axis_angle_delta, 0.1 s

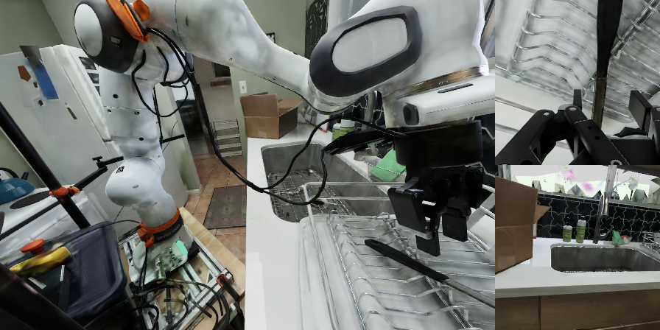R 240 -618 399, -16 -30 -94, 88 -47 0, 52. Camera -50 -553 627, 59 68 -43, 70 -70 -13

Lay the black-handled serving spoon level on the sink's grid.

position: -0.5 -1.9 -4.3; rotation: -0.13 0.19 -0.97 2.6; gripper: 5.2
